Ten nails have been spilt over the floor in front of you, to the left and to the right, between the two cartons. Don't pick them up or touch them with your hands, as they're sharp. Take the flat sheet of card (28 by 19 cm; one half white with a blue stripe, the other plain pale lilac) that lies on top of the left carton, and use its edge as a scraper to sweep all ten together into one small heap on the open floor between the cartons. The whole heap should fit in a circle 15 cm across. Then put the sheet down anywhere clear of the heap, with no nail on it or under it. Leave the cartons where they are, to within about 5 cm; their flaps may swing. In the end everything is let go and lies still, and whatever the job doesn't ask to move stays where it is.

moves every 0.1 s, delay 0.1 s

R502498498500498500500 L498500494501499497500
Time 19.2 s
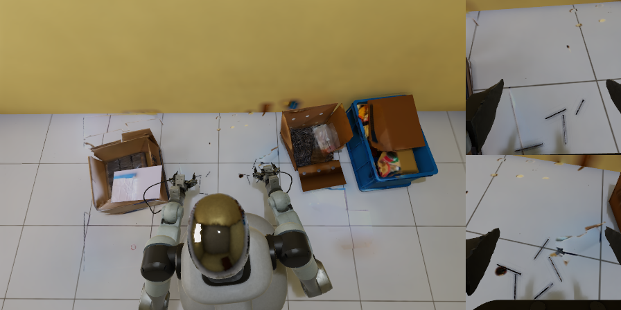C571 R533842350484560578598498521092e574784205 L425841340505559580600501493093e415785188

R505497495500497500500 L495499488502497494500
R513493490500493500500 L487499473504493488500
R517490485500490501500 L483497462507491482500e498468460
R524488483500489500500 L478501452507489479500e495461457
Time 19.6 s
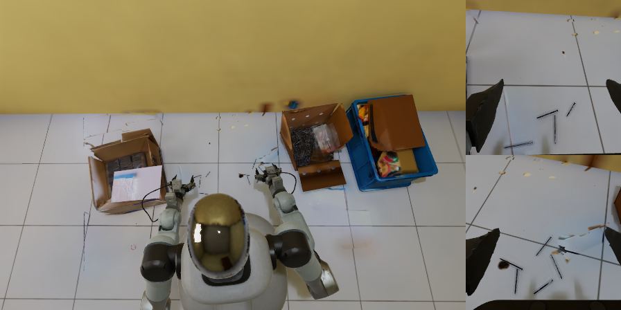C571 R535841347477560577596500529092e581779204 L423839333508552585599486500093e418780180

R523487480500487500500e544461494 L477503449507489478500
R525487480500487499500e543458495 L476504448507489478500
R525488480500487499500 L474504448507488478500e502467474
R524488480500487500500 L471505452507488478495e494472481
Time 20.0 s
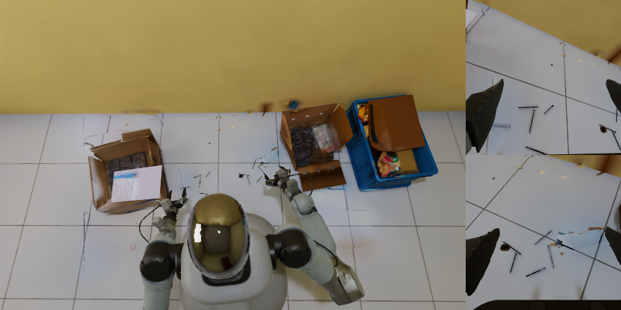C571 R544835339462559571588501547092e597764202 L415837313508536593588453510093e420766166

R527490479500488500500 L470507455506490478495
R527490479500488500500 L464506462507489478494
R527491479499487500500 L460506466507488478500
R527490481499487499500 L456508471507488477500e490500503
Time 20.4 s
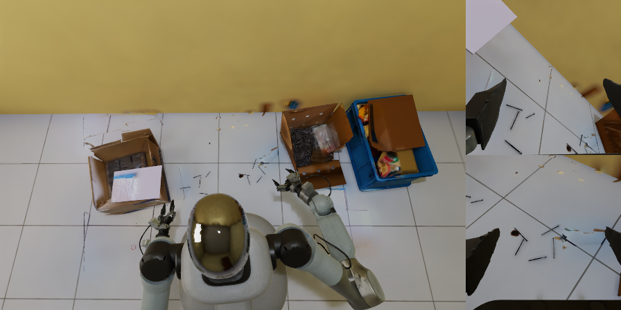C571 R553829331447558562577502564092e606751201 L403836297503520598564425514088e420759161

R528490481500488499500 L452509475507488477500e484503506
R526490480500488500500 L451510481507490478500
R527491480499488500500 L449509485508489478500
R526490483500489500500 L448507488507489480500
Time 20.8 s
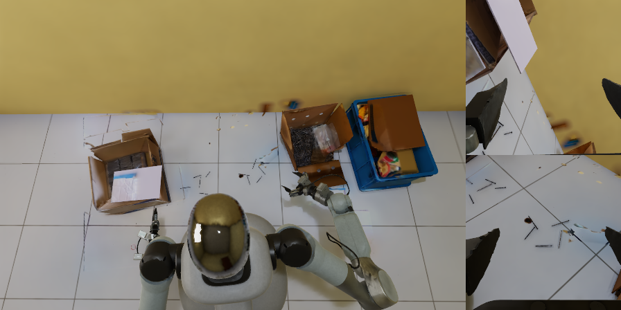C571 R562824323435557550563503578092e612741203 L384838287491507599532406510086e417761163

R524491485500490500500 L452507488506490480500
R518495489499493500500 L466505491505493486495
R513497494500496499500 L478504494503496493495e490503506
R506498496 L490503498501498497500e491500503
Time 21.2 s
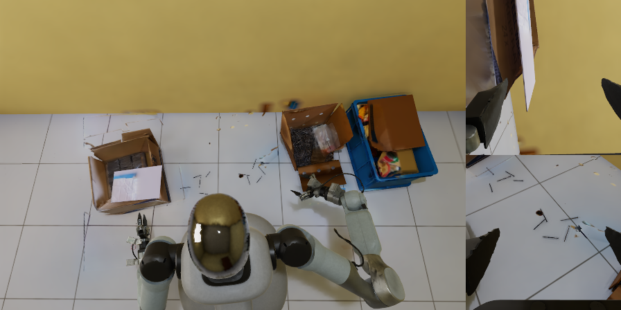C571 R569821317429557541552503586092e615737206 L368840282480501598507400502084e416765167

R503500499 L498502500
hold
hold
hold
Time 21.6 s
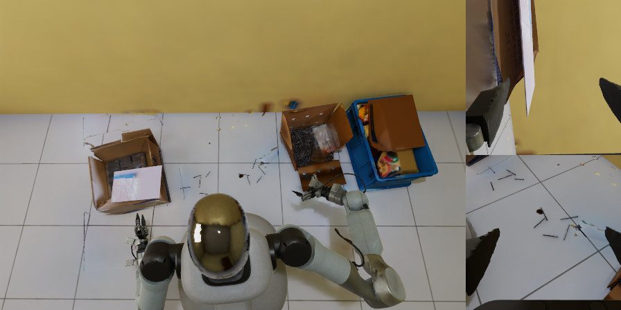C571 R570820317429557540551503586092e615737206 L366840282479501598506400502082e414766167

hold
L500502502500499500495
L500503504500498499495
L500506508500497499483
L499508511501496499485
L499510515501495499473e500512510
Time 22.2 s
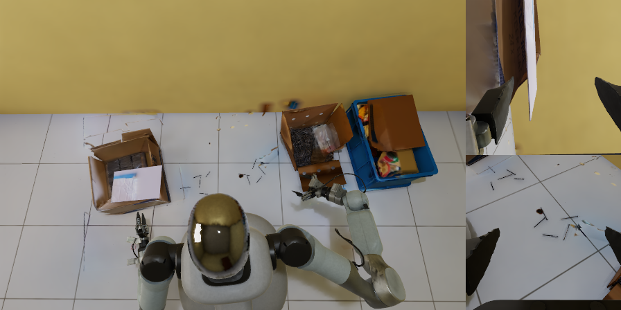C571 R571820317429558540551502586092e615737206 L366842284476501597505400502071e415768169

L498512515500495499480e499511511
L500512516500495498471
L498512516500494498479
L499511516500495499475
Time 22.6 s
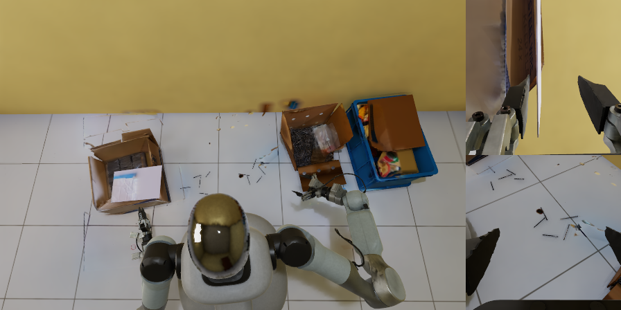C571 R571820317429558540551502586092e615737206 L365846291468501595503400502041e416773173

L497509516501496499483e496511513
L496507517501497499486e491508512
L496504518500499500492
L494502518
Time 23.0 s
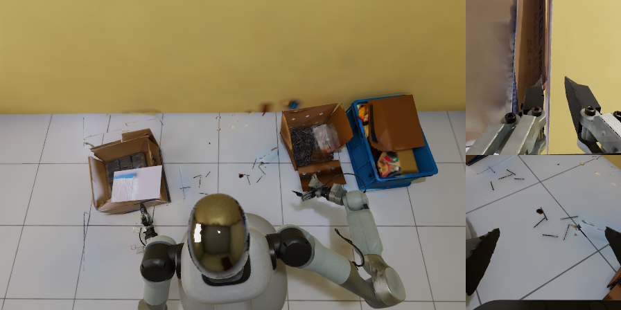C571 R571820317429558540551502586092e615737206 L363850298463500593501400501018e415778178

L493501518
L493500517
L494500516
L496500511e490501507
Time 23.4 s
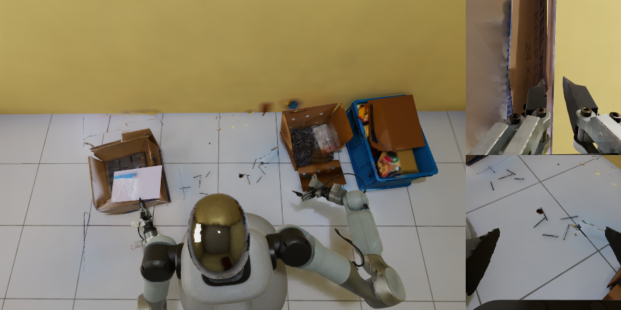C571 R571820317429558540551502586092e615737206 L360850305462501593501400501016e413780182

L497500507e490499504
L500501503499501500484
L500501501500500500484
L500500500500500500491
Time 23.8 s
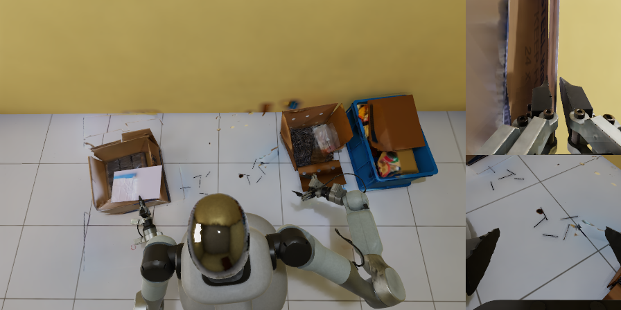C571 R571820317429558540551502586092e615737206 L359850307463501593501400501006e411781183

hold
hold
hold
L500497500
L500495500
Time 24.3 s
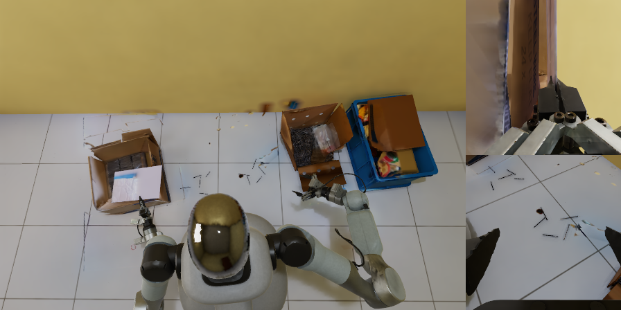C571 R571820317429558540551502586092e615737206 L359850307463501593501400502002e411780183

L501487500
L501479500
L501475501
L501475502
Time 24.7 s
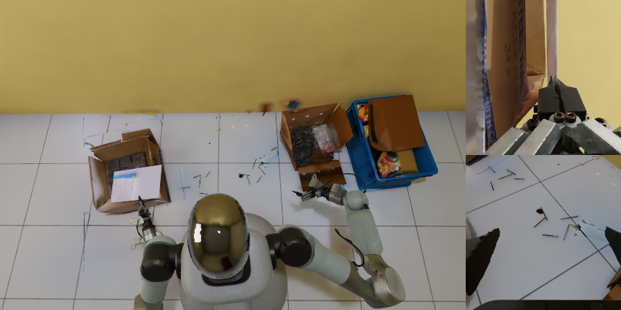C571 R571820317429558540551502586092e615737206 L360845307462502593501400502002e411778180

L501482501
L500488501
L499494501
L499497501
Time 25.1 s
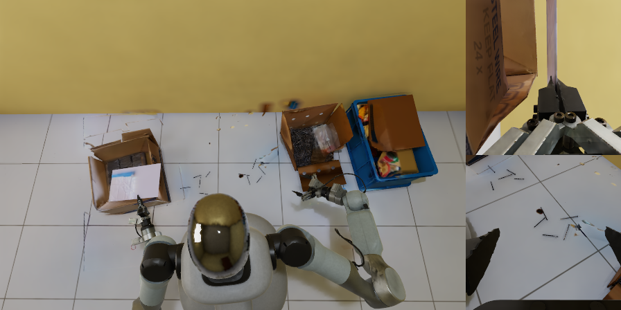C571 R571820317429558540551502586092e615737206 L361839307463501593501400502002e410775177

hold
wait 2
L504495502498501502499
L509490503496503504499
L523477507491508508499
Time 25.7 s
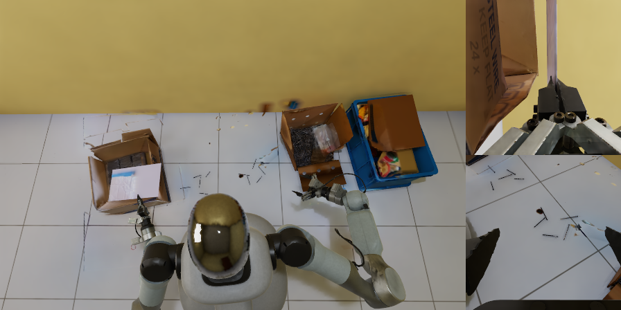C571 R571820317429558540551502586092e615737206 L362838308463503593503400504002e409772175

L533469511486511512499
L542458515485513513499
L546454516484513514499
L546456516484514514499
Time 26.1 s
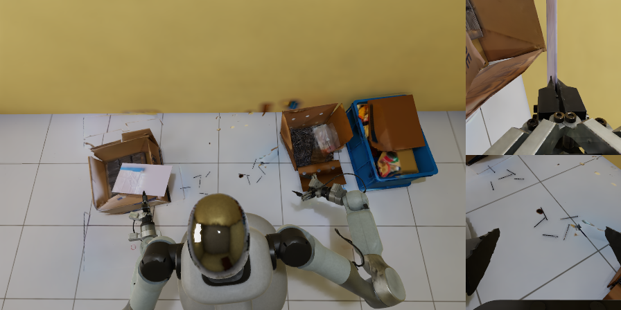C571 R571820317429558540551502586092e615737206 L374828311476521595522406526002e399759169

L545459517484515514499
L539470515483514514499e465473511
L536477514484514514499e467482519
L530489513484514514499
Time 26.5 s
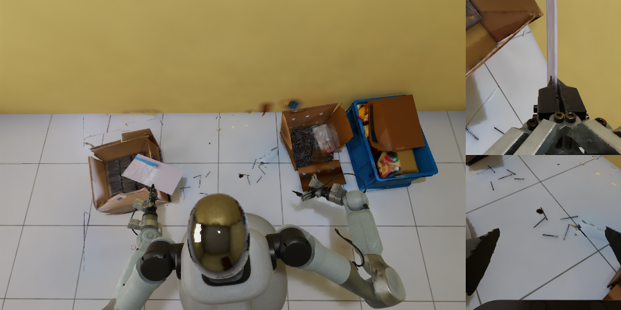C571 R571820317429558540551502586092e615737206 L390817317487544589547423544002e383745171

L526498513483515515499
L520509512483514515499
L517518511483514514499
L511529509482514514499
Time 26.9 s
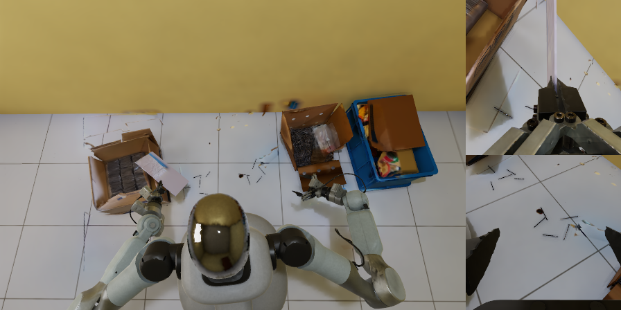C571 R571820317429558540551502586092e615737206 L399819322493565575570449550002e367743187

L505536509482513515499e483520554
L503540509482513516499e496532548
L503540510482513515499
L503540510482513515499
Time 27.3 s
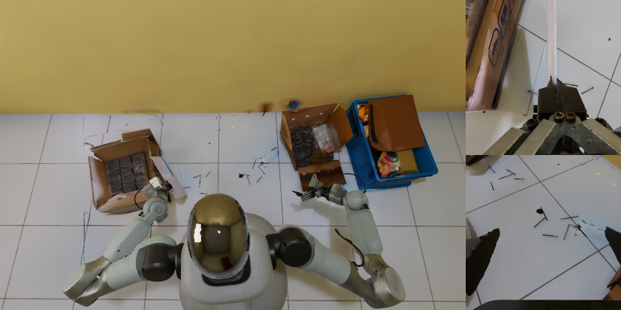C571 R571820317429558540551502586092e615737206 L402835324491583555587480544002e361752209

L503541510482513515499
L503541510483513515499
L502541510482512515499
L502541508484510513499e517520550
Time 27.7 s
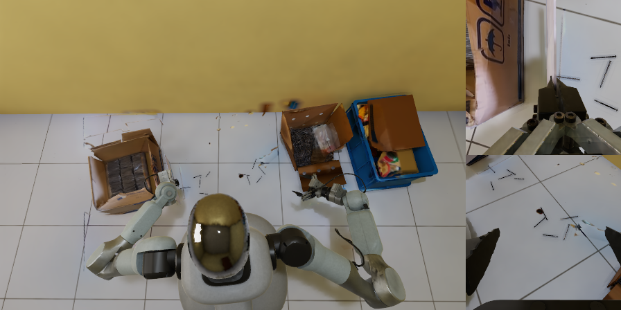C571 R571820317429558540551502586092e615737206 L404851327481592533596510527002e368769227

L502539508488508510499e512510545
L498532503493505507499
L501525501498501502499
L500516500e497495512
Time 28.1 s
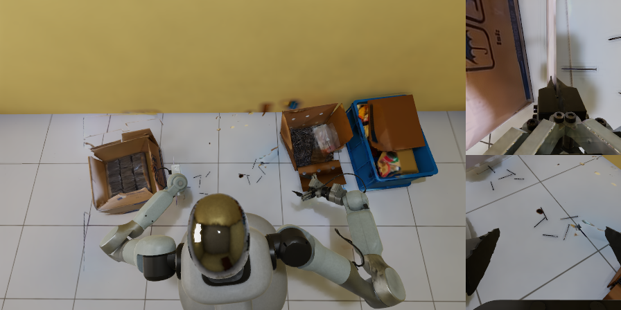C571 R571820317429558540551502586092e615737206 L405865330473594522596524515002e373775241

L501510500e493490516
L499507501
L500508500
L500507498e495492512
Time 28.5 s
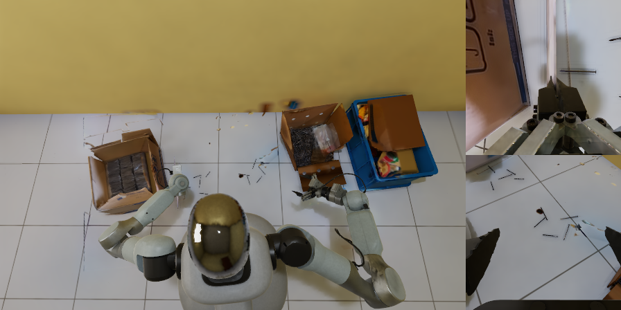C571 R571820317429558540551502586092e615737206 L406869330473594523596524515002e371773245

L499508497e493488515
L498507496
L497507496
L497506496
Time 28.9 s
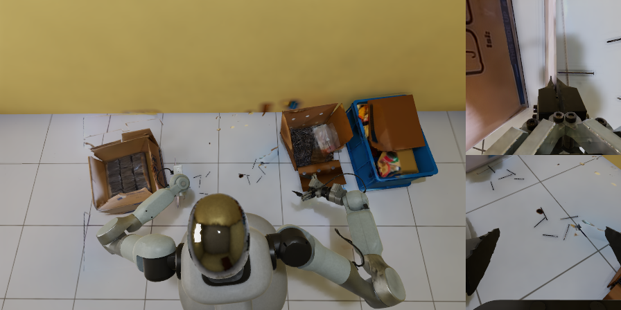C571 R571820317429558540551502586092e615737206 L407869331473593523596524515002e370770249

L497506496
L497506496
L497506496
L497506496
L497506496
L497506495
L497506495
L497507496
L497506495
L497506495
L501506496
L506506496
L519506498
L530506499e511504522
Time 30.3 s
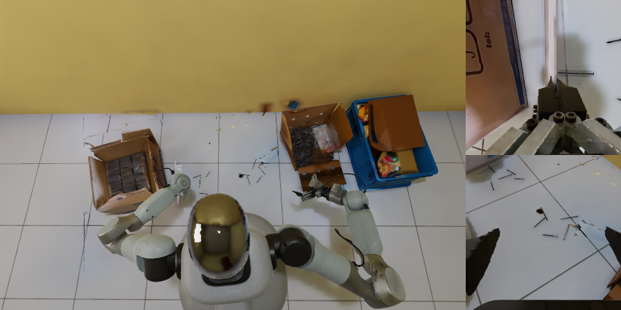C571 R571820317429558540551502586092e615737206 L407869331472593523595525516002e371771250

L541505500e514504527
L542502502
L544502503
L543502503
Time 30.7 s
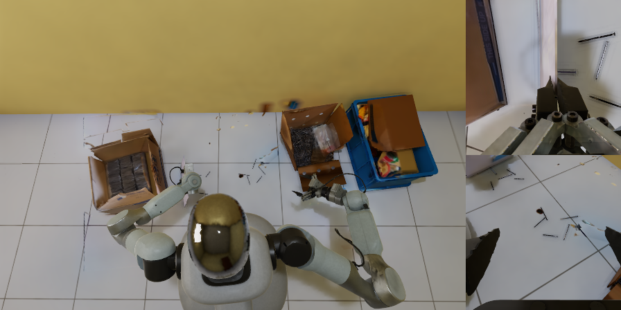C571 R571820317429558540551502586092e615737206 L422870333472593522596525516003e377775259

L542502502e523507524
L542502502e523504527
L541502504
L541502503
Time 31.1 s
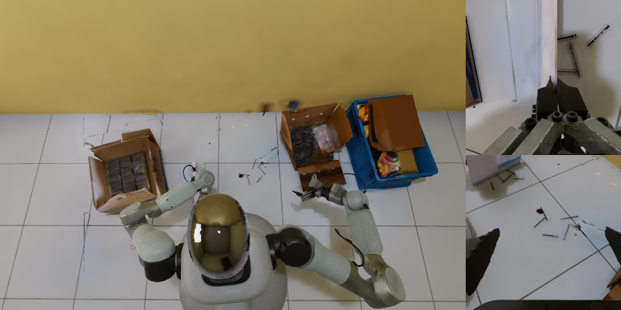C571 R571820317429558540551502586092e615737206 L438869335472593522596525516003e387779268

L541502503
L541502503e530504522
L539502503e529501523
L537501504
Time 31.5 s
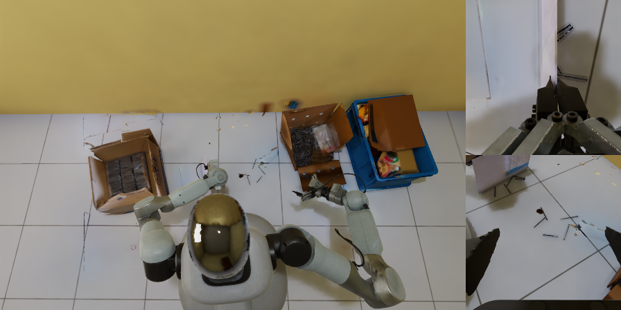C571 R571820317429558540551502586092e615737206 L455869338473594522596524516003e399782275

L525500502
L514499501
L498493500e492481521
L491487499e484475522
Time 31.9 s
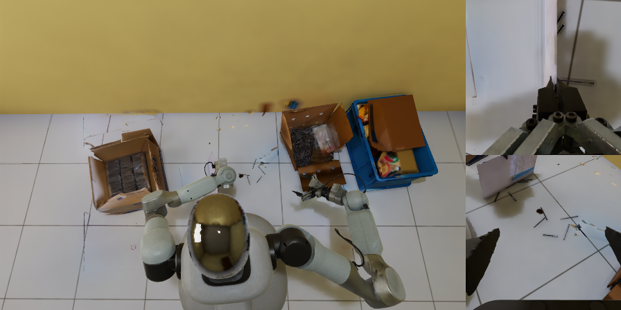C571 R571820317429558540551502586092e615737206 L463869339473594521596524516002e404780282

L486475501
L489466501
L494472503e488461529
L497484503e494474519
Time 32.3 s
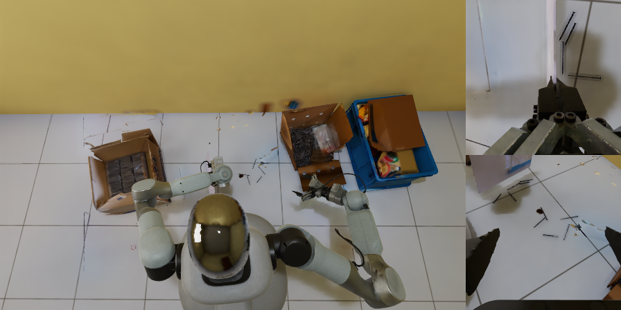C571 R571820317429558540551502586092e615737206 L459859338473594521596524516002e397767292

L498494500
L499498501
hold
hold
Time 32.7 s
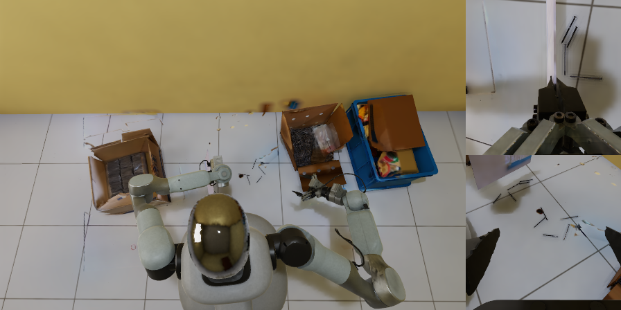C571 R571820317429558540551502586092e615737206 L458856338473594522596524515002e396761296

hold
L506500501500500499499
L513500502500500497499
L531500505501500493499e513493512
L545500507501500490499e518493514
L553500510502501489499
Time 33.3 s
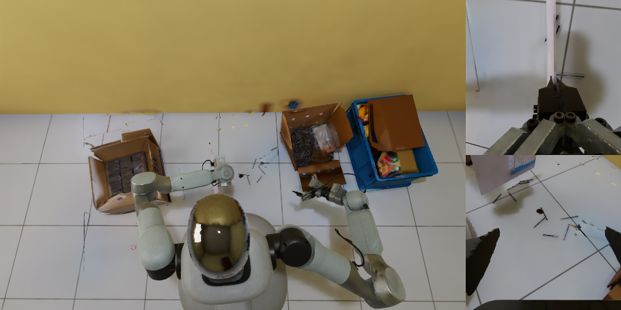C571 R571820317429558540551502586092e615737206 L468857339480595522597516515002e399761298

L554503509502499488499
L556504508501499488499
L556504508501500488499
L556505509502499487499
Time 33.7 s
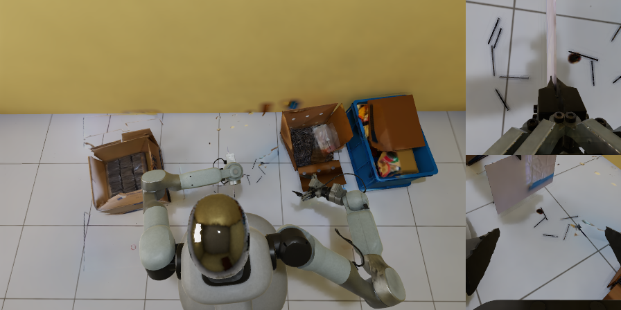C571 R571820317429558540551502586092e615737206 L492857343498597525599498515002e408764301

L555506509502499488499
L555507508501499488499
L556507509501499488499
L554511509501499488499
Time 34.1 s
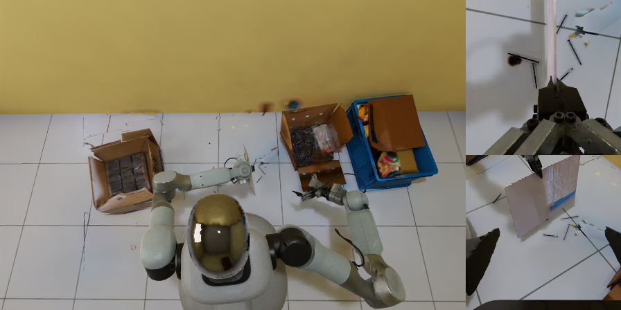C571 R571820317429558540551502586092e615737206 L516859347516594529597479515002e419769300

L554512508501499488499e531520485
L537518507501499492499e525519484
L525523503500499494499
L506522503
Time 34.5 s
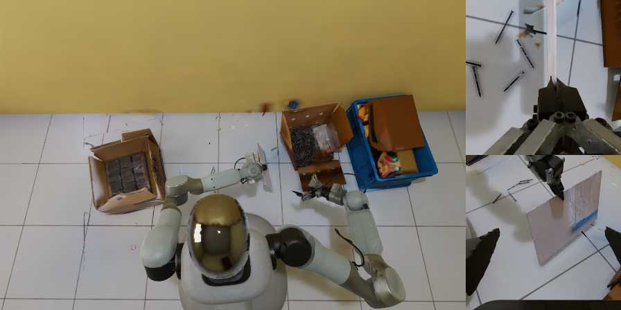C571 R571820317429558540551502586092e615737206 L537864351531590531592463514002e430775297

L494519501
L491513500
L491510498
L482507498
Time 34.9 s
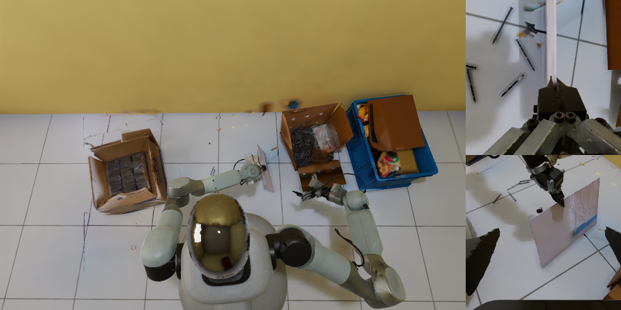C571 R571820317429558540551502586092e615737206 L536870352532589532591462515002e430776295

L472506496
L462505494
L458505492
L457505492e462504486
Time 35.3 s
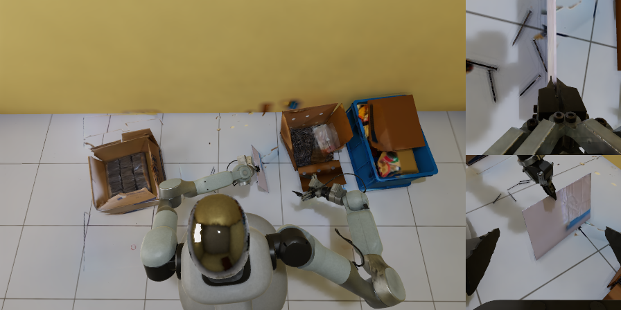C571 R571820317429558540551502586092e615737206 L525870350533589532591461514002e420776293

L457505492e463504484
L457504491
L457504492
L457504492
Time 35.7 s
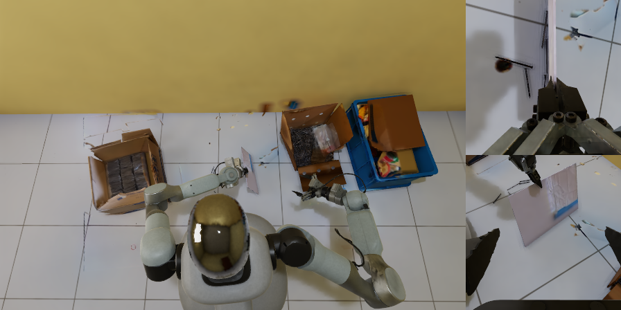C571 R571820317429558540551502586092e615737206 L509870348533589532591461514002e405776287

L457504492
L456504492e467497481
L457504492e469497479
L457504491
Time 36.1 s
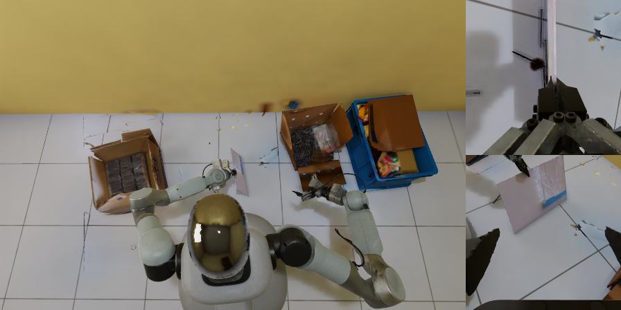C571 R571820317429558540551502586092e615737206 L492870345533589532591461514002e392773281

L456504492
L456504493
L456504493
L456504492
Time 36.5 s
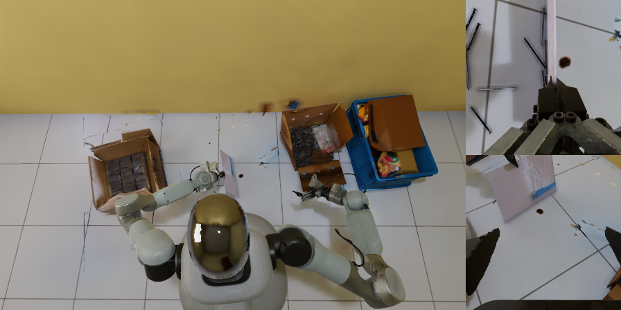C571 R571820317429558540551502586092e615737206 L476870343533589532591461514002e380769274

L456504492e476491477
L456504492e478491476
L456504492
L460503494
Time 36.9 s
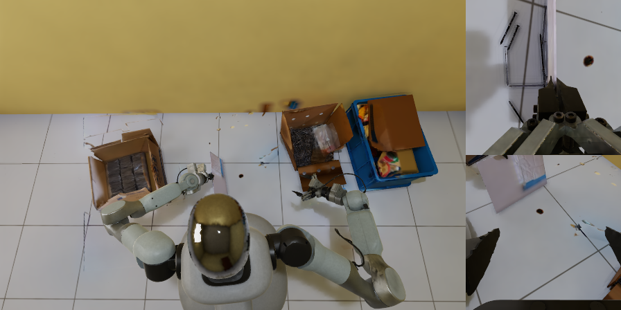C571 R571820317429558540551502586092e615737206 L460870340533589532591461514002e371764266

L465503494
L482500496
L496498497
L506486499
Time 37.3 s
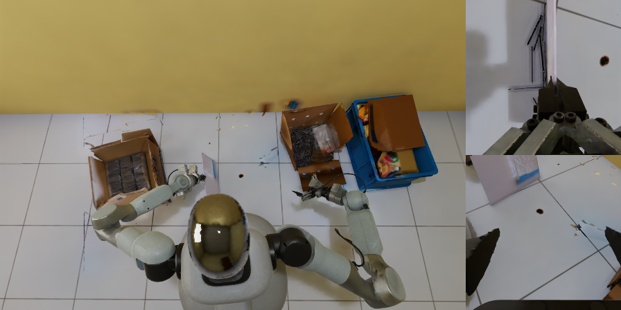C571 R571820317429558540551502586092e615737206 L450870338532589532591462515002e365759262

L511475500
L512464504
L511460503e495495496
L508469502e497498495
